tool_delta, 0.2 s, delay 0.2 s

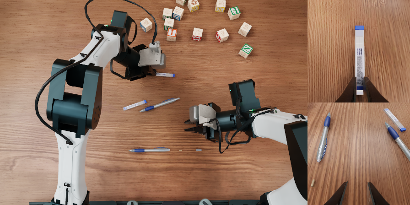R 107 854 211, -84 54 0, 0 0 100, 22. L 0 882 394, 63 77 -7, -7 -4 -100, 10. Camera 898, 0 95 32, 100 0 0

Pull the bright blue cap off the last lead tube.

R508499532501499503500 L515565475506501500497
